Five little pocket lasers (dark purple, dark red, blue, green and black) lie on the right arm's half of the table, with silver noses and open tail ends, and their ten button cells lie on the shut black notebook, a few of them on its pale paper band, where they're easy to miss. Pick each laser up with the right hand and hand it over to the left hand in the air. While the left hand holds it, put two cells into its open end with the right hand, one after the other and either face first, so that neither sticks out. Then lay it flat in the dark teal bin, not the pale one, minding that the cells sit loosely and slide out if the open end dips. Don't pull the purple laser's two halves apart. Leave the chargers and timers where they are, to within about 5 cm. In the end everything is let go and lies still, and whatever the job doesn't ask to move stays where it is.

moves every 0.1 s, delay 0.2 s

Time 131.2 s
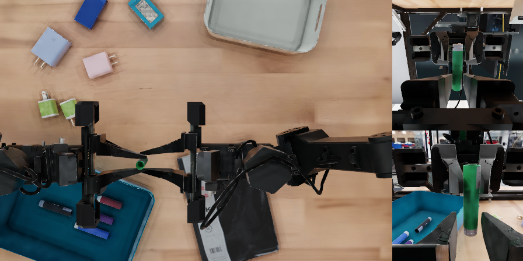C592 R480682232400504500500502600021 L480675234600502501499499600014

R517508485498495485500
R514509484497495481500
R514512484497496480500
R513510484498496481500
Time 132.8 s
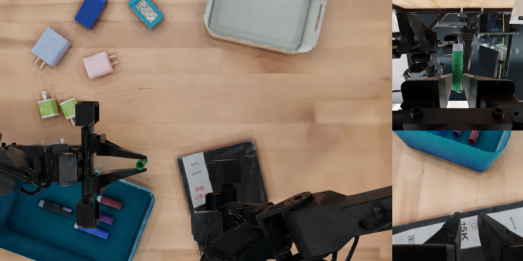C592 R501697206450586492497507600016 L480675234600503500500499600014

R505507492502501491500
R505508492502501490500
R505508492502501490500
R504506493502501492500
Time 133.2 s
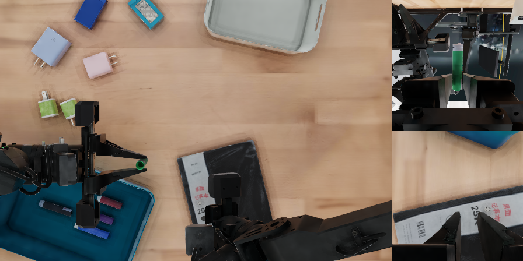C592 R503700202462592496499504600016 L480675234600502501499499600014

R502504496501500495500
R501503497501500496500
R501505497501501496500
R501505498501501496500
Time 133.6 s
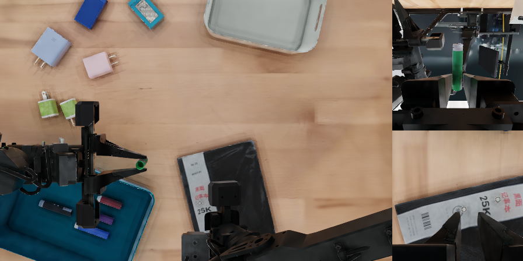C592 R504703200472596499500501600016 L480675234600502501499499600014

R502505498501501496500
R501505499501501496500
R501504498501500497500
R501503499
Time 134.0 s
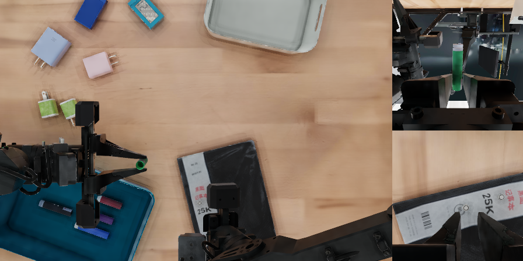C592 R505704199477597501501499600016 L480675234600502501499499600014

hold
hold
hold
hold
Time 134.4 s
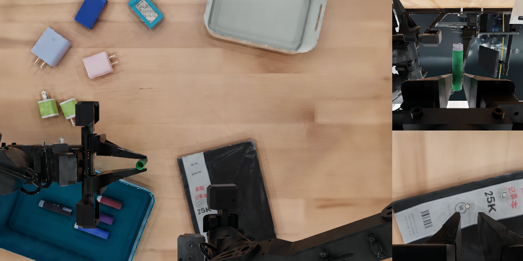C592 R505705199479598501501499600016 L480675234600502501499499600014

R497506500
R496511500
R496515500
R497516501
R498511501
R499507500
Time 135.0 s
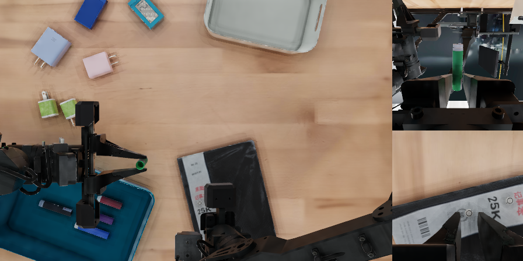C592 R504709199479598501501499600016 L480675234600502501499499600014

R499503500500500500484
R500502500500500500484
R500501500500500500494
R500501500500500500494
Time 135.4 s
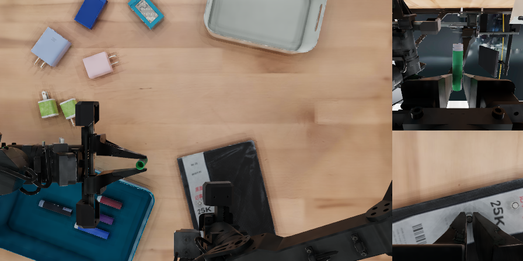C592 R504712199479598502501499600006 L480675234600502501499499600014

R500500500500500500494
R500492503
R498481506
R492467517499500503494
R488458526499501506494
R485456533499500508494
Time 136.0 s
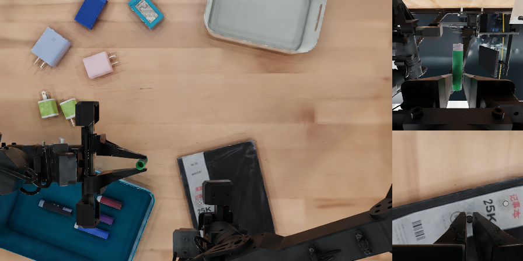C592 R503707201479598501501499600006 L480675234600502501499499600014

R482455536499500509494
R481458538499500509494
R481458538500500509494
R479459537501501509494
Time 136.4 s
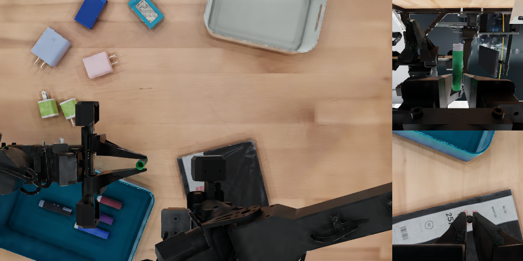C592 R496690214469595500501501600006 L480675234600502501499499600014

R479458535502500509494
R479463528501500508494
R481467523501501507494
R486477513501501504494
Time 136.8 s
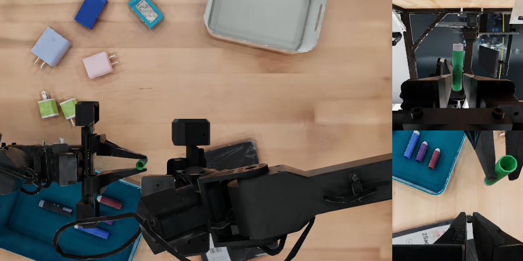C592 R486672229456590500501500600006 L480675234600502501499499600014

R490484506
R495492501
R498498500
hold
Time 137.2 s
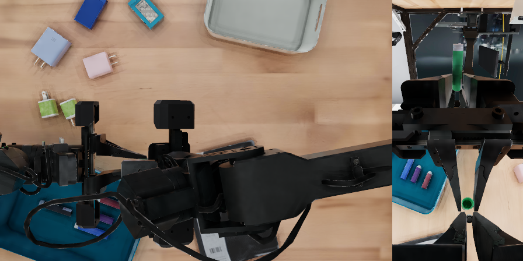C592 R482666232453588501502500600006 L480675234600502501499499600014

hold
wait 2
R496500501
R492502501501500500494
R492504501
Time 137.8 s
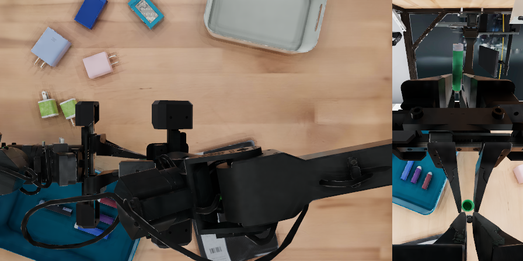C592 R481666232453588501502500600006 L480675234600502501499499600014

R493504501502501500494
R497502500
hold
R500500500500500500514
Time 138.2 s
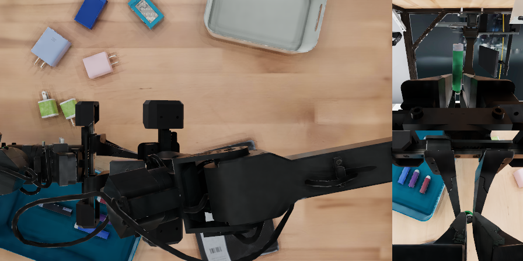C592 R478667232454589502502498600006 L480675234600502501499499600014

R500500500499500500510
R500499500500500501507
hold
hold
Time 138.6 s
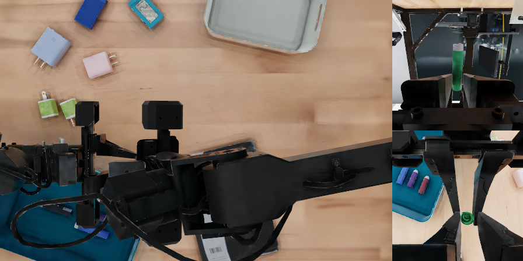C592 R478668232454588503502498600016 L480675234600502501499499600014

hold
R508505497
R517508494
R521517487499499497500
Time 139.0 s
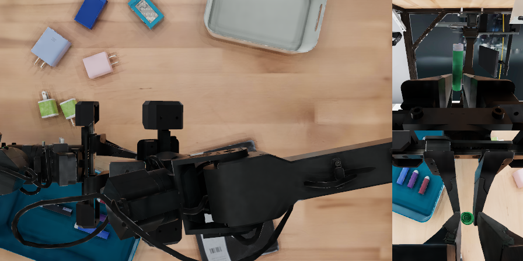C592 R479668232453588503502498600016 L480675234600502501499499600014

R521522483498499495500
R521526482498500493500
R518527481499500493500
R516527481499500494500
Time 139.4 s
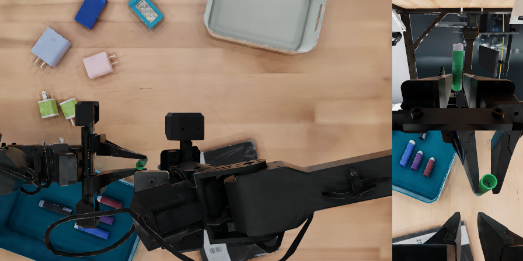C592 R487675227457590502502499600016 L480675234600502501499499600014

R516528481499499494500
R510519487499500496500
R509519487500500496500
R511523485500500495500
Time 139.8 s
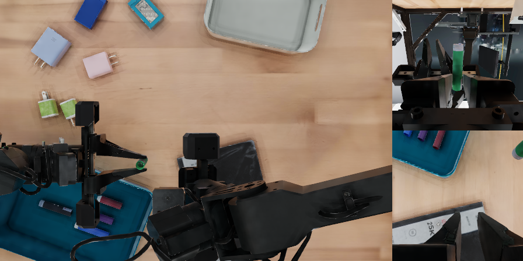C592 R494685220466594501501499600016 L480675234600502501499499600014

R513529482499500494500
R509520488500500496500
R506516491500500497500
R505516492500500497500
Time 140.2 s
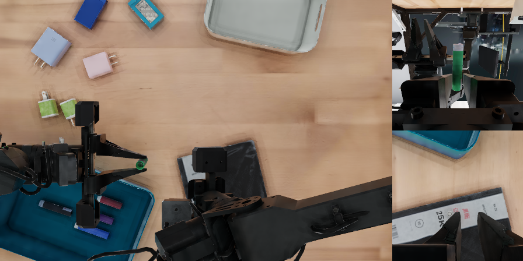C592 R498695214472596501502500600016 L480675234600502501499499600014

R506517492500500497500
R505513493500500498500
R503509495500500498500
R502508496
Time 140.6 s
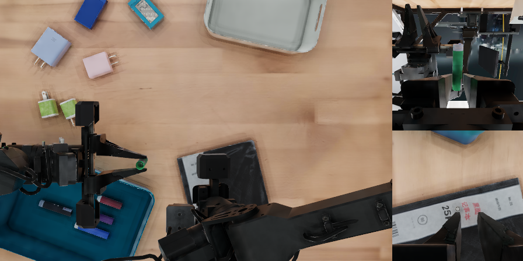C592 R501700211476597501501499600016 L480675234600502501499499600014

R502506497
R502506498500500499500
R501505498
R501505498
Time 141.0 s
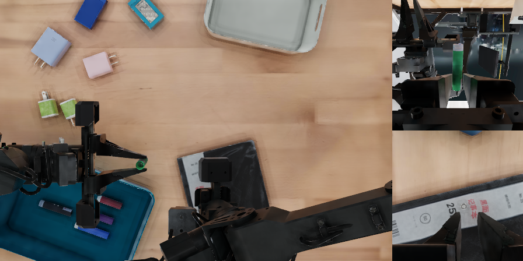C592 R501703210478597501501499600016 L480675234600502501499499600014

R501505498500500499500
R501505499
R500502499
hold
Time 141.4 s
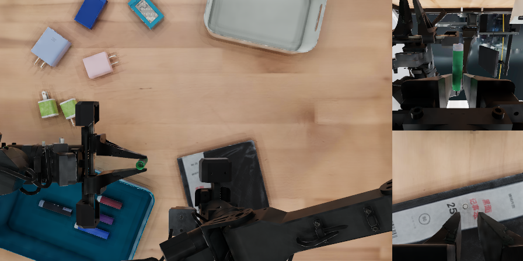C592 R502705210479598502502498600016 L480675234600502501499499600014

hold
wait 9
R498506500
R495511500
R496516500
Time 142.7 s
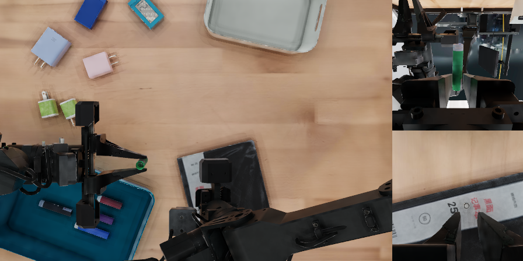C592 R502705209479598502501499600016 L480675234600502501499499600014

R496516500
R498512500
R500507500
R501503500500500500484
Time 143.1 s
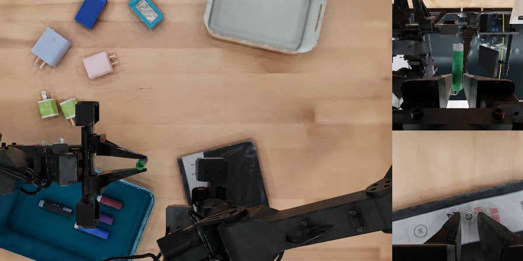C592 R500711209479598502502499600016 L480675234600502501499499600014

R500502500500500500484
R500501501501500499494
R500501500501500499494
R501501500500500500494
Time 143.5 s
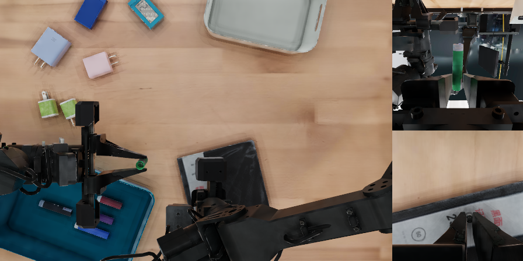C592 R500712209479598502502499600006 L480675234600502501499499600014

R500492502
R499484503
R495469511500500502494
R492459518499500505494
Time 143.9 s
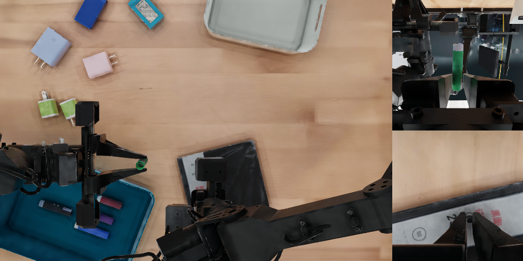C592 R500710210479598502502499600006 L480675234600502501499499600014

R488455523499500508494
R487456526499500509494
R484456528500500509494
R484456528501500509494
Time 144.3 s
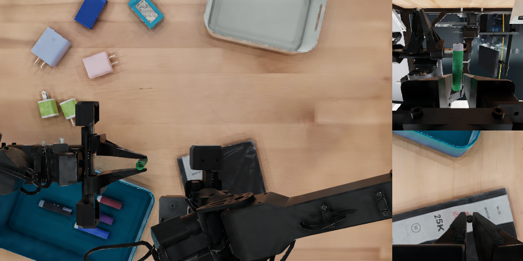C592 R496695217471596500502500600006 L480675234600502501499499600014

R483457527501500509494
R482459526501500509494
R482463520501500508494
R483468514502500506494
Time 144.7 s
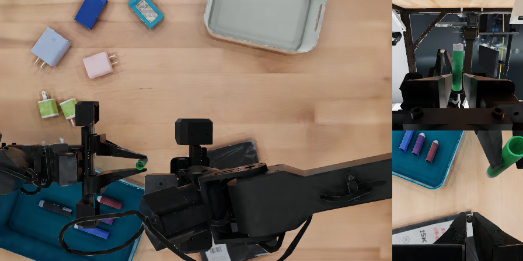C592 R489678227460591500502501600006 L480675234600502501499499600014

R488479507501500503494
R492487504
R496493502
R499498500
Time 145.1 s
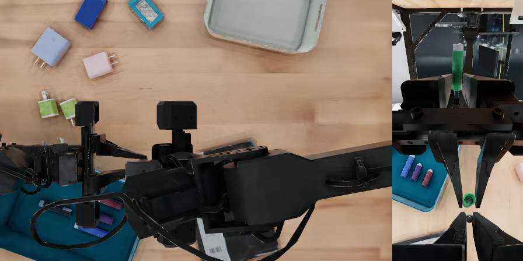C592 R482666232453588501502500600006 L480675234600502501499499600014

hold
hold
hold
hold
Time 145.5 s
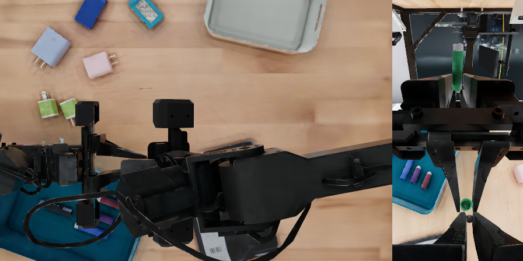C592 R482666232453588501502500600006 L480675234600502501499499600014

R497500500
R495501500
R494502499
R496502499
R496502499
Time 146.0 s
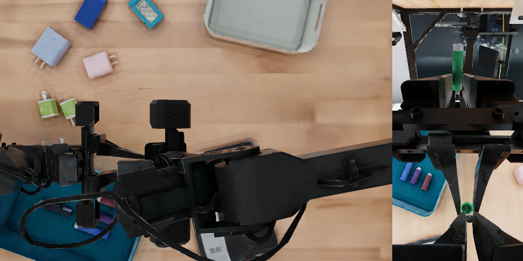C592 R480666232453588501502500600006 L480675234600502501499499600014

R496502500501501500494
R496503501
R497502500
hold
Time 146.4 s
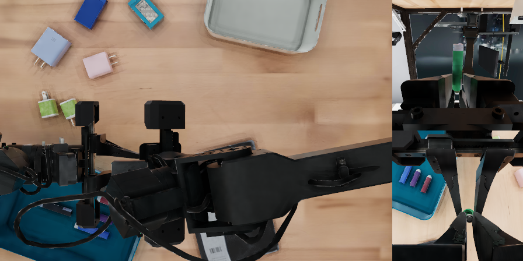C592 R479667232453588501502499600006 L480675234600502501499499600014

hold
R500499501500500500514
R500499501500500500510
R500501500500500500507
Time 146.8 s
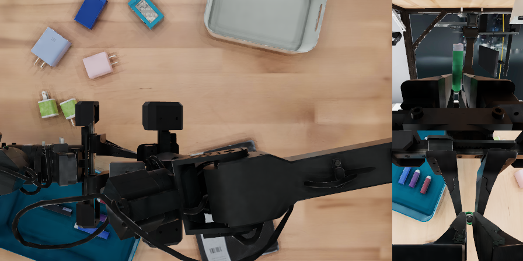C592 R478668232453588502502499600007 L480675234600502501499499600014

hold
hold
hold
hold
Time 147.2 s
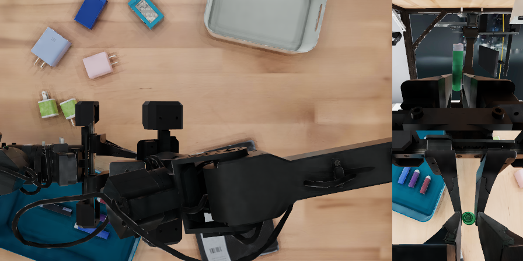C592 R478668232453588502502499600016 L480675234600502501499499600014

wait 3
R510499500
R521499499
R530497499 L495500498501501503490
R534497500 L490499498501502505490
R535498500 L488502497501503507490
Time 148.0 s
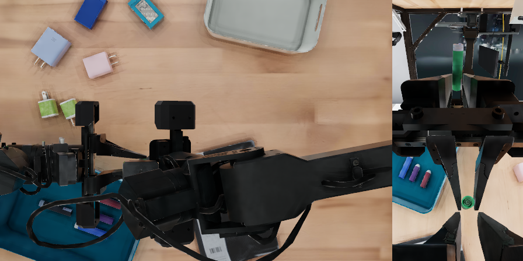C592 R484667232453588502502499600016 L480674234600503501500499600014

R536499499 L486503496502504510490
R537499499 L484504493503505514490
R525498500 L488503494502504512490
R516499500 L487503494502504512490
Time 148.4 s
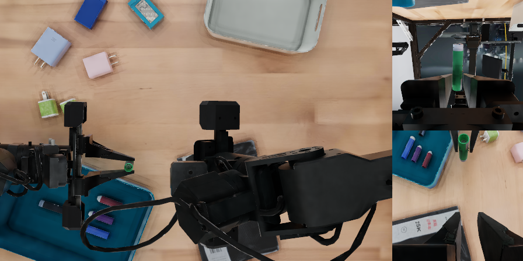C592 R498665232453588502502499600016 L475675233599515497504497600014

R514499501 L484504492503505515490
R510500501 L481507490504506518490
R503500500 L482507489504506518490
L482508489503506519490
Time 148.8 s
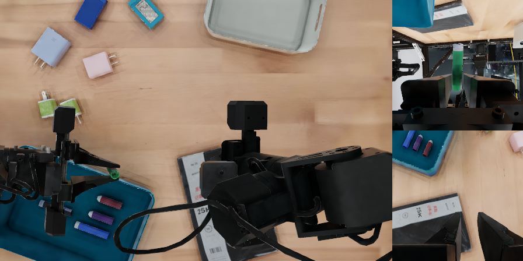C592 R505665232453588502502499600016 L469677230593535491511495599014

L482508489503506519490
L482509489504505519490
L482510489504505519490
L482510489504504519490
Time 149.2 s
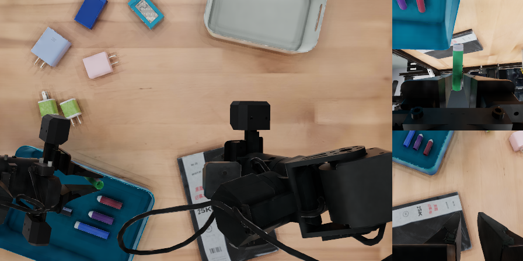C592 R506665232453588502502499600016 L461681225580559487520495598014

L483511490504504519490
L483512490504504519490
L484512490505503519490
L484514490505503519490
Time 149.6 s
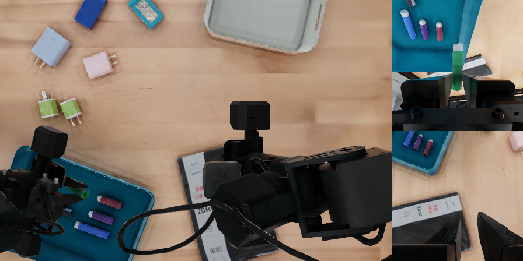C592 R506664232453588502502499600016 L454685221561578487527496596014

L485514490505503519490
L485516492505502519490
L487515492505502518490
L492509495503501511490
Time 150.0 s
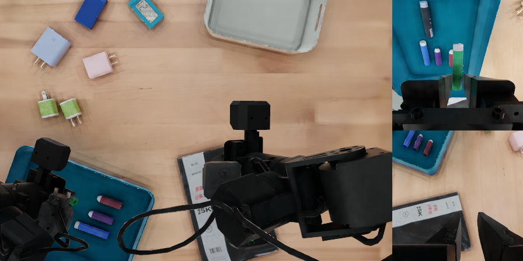C592 R506664232453588502502499600016 L448690218537592490532497595014

L495509496503501509490
L495510496503501510490
L496509497503501510490
L496508498502500508490
